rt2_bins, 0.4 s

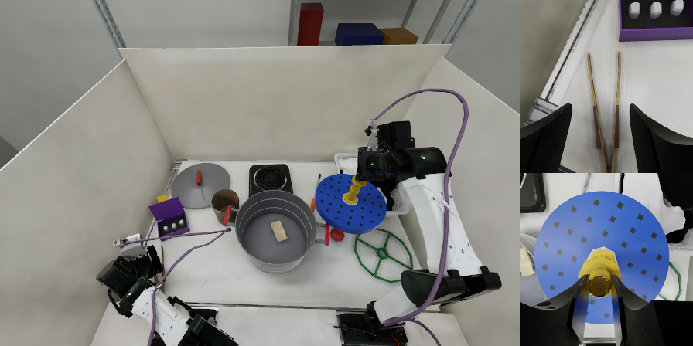R 375 -272 343, 66 0 -75, 1 -100 1, 23. L 167 466 96, 76 36 -54, 41 -91 -3, 59. Camera -75 35 873, 65 4 -76, 3 -100 -2

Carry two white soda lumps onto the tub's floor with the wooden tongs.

0 128 127 128 128 128 127 255 128 128 129 128 127 127 77
